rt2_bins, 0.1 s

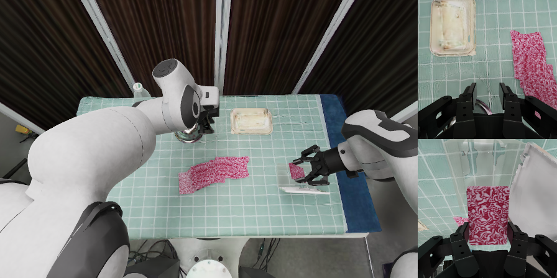R 461 -261 115, -16 65 -74, -99 -13 9, 53. L 589 63 142, 3 -34 -94, -100 -9 0, 33. Camera 212 16 896, 39 6 -92, 12 -99 -1

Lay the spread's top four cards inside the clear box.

0 128 127 128 129 130 126 134 128 128 128 128 128 128 156
